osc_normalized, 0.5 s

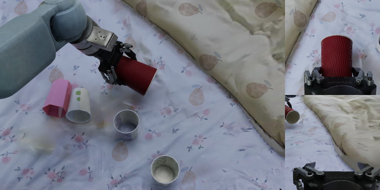R 309 -326 114, 80 22 -56, 29 -96 4, 104. L 618 82 73, 7 -45 -89, -86 42 -28, 74. Camera 124 36 913, 45 1 -89, 2 -100 0

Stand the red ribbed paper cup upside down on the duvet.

[0.000, 0.000, 0.000, 0.000, 0.000, 0.000, -1.00, 0.237, 0.173, 0.071, 0.470, -0.300, -0.119, -0.39]
